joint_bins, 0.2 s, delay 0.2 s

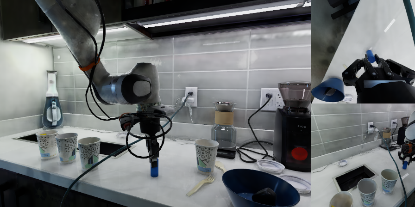R joints 8 15 4 -125 -7 144 38, 567 116 54, 8 -3 -100, 34 94 0, 30. Camera 254 -402 327, 52 85 -10, 85 -53 0

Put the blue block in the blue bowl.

127 120 129 130 131 118 125 0
